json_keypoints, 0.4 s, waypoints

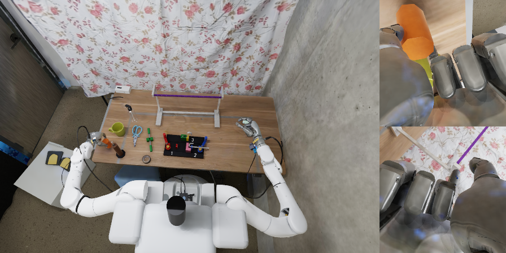R 488 -316 349, 42 86 -28, -82 49 30, 22, tips -59 -145 235, -56 -174 235, -29 -143 139, -8 -144 135, 11 -149 126. L 426 605 87, 0 1 -100, 90 44 0, 40, tips -67 143 222, -68 197 223, -33 154 124, -12 156 120, 8 162 113. Camera -193 -43 1420, 51 2 -86, 5 -100 0
{"right": {"points": [438.7, -419.5, 382.8, 505.5, -326.1, 342.2, 471.5, -305.5, 354.9], "thumb": [-59.5, -145.2, 235.1], "index": [-56.3, -174.1, 235.1], "middle": [-28.9, -142.7, 138.9], "ring": [-8.3, -143.7, 134.5], "little": [11.4, -148.9, 126.0]}, "left": {"points": [425.7, 603.5, 206.5, 452.7, 618.0, 86.7, 398.7, 591.2, 86.4], "thumb": [-66.5, 142.7, 221.6], "index": [-67.8, 197.0, 223.3], "middle": [-33.0, 153.5, 123.6], "ring": [-11.8, 156.0, 119.8], "little": [8.1, 161.5, 112.5]}}

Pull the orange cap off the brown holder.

{"right": {"points": [439.2, -420.1, 382.1, 507.3, -327.4, 341.6, 471.3, -305.7, 354.3], "thumb": [-58.9, -146.1, 234.8], "index": [-55.8, -172.9, 234.7], "ring": [-8.3, -143.8, 134.5]}, "left": {"points": [426.1, 603.4, 188.5, 434.7, 609.0, 68.5, 416.8, 600.1, 68.5], "index": [-67.4, 196.0, 223.2]}}
